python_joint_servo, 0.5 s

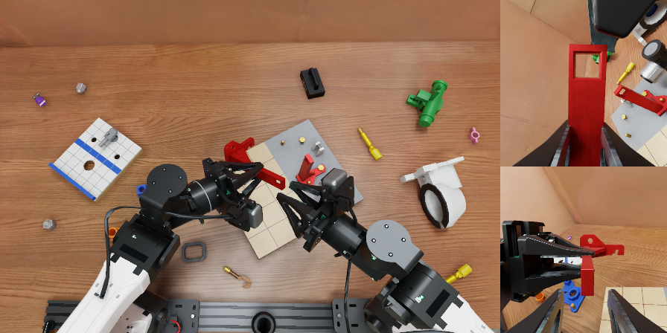R joints 44 34 29 -4 -4 20, 203 -36 291, 66 73 -16, 66 -67 -35, 37. L joints -26 54 36 4 32 69, 248 21 273, 48 -85 -22, -52 -7 -85, 22. Camera 25 33 888, 36 0 -93, 0 -100 0
right.servo_j([0.768, 0.590, 0.514, -0.078, -0.065, 0.357])
right.gripper.move(0.037)
left.servo_j([-0.449, 0.951, 0.630, 0.064, 0.565, 1.197])
left.gripper.move(0.022)

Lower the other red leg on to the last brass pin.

right.servo_j([0.778, 0.750, 0.531, 0.066, -0.054, 0.359])
right.gripper.move(0.028)
left.gripper.move(0.000)
